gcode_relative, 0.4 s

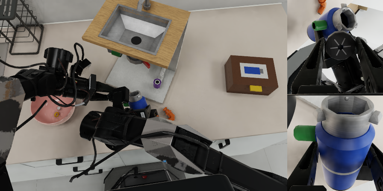R 308 -3 98, 64 -42 -64, -16 -89 42, 56. L 343 80 159, -9 -89 -46, 6 -46 88, 38. Camera 54 20 763, 41 -6 -91, -14 -99 0

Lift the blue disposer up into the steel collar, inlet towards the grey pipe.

T1 G91 G1 X3.9 Y-1.8 Z6.7 A-23.4 B1.6 C15.6 S44.3
T2 G91 G1 X0.6 Y1.2 Z1.3 A0.1 B0.0 C0.2 S26.7
